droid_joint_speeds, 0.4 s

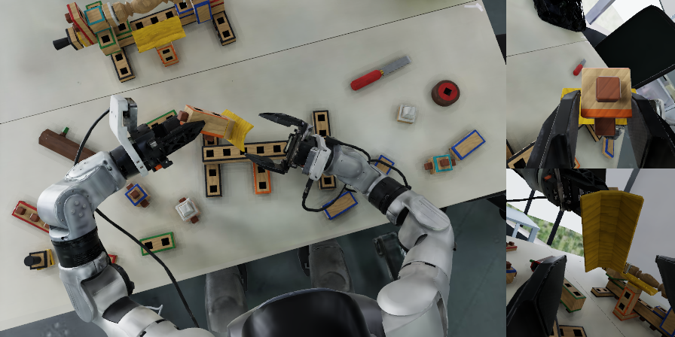R joints -40 -39 57 27 36 -60 16, 308 -13 155, 40 84 35, 75 -53 40, 64. L joints -51 51 -2 14 -85 70 -31, 343 81 212, 36 -92 -15, -60 -36 71, 31. Camera 146 32 834, 16 -4 -99, -22 -98 0

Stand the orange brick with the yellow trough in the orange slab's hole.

[0.00, 0.00, 0.00, 0.00, 0.00, 0.00, 0.00, 0.22, 0.02, -0.02, 0.01, 0.00, -0.04, -0.01, 0.01, 1.00]
